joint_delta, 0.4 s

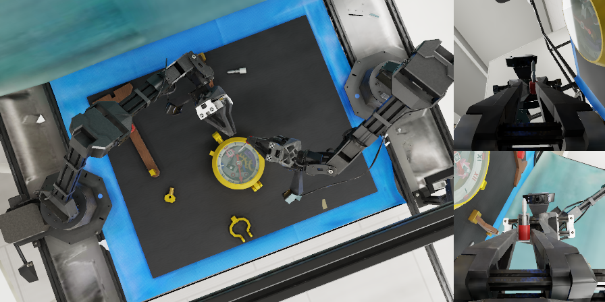R joints 30 5 42 -93 62 30, -22 -58 175, 59 75 -31, -1 39 92, 13. L joints 27 41 -9 -76 101 -123, 24 -12 172, -98 -17 -10, 16 -37 -92, 15. Camera -108 43 1361, 7 -2 -100, -35 -94 0

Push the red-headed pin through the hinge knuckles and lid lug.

R500500500500500500487 L499511497502499498501
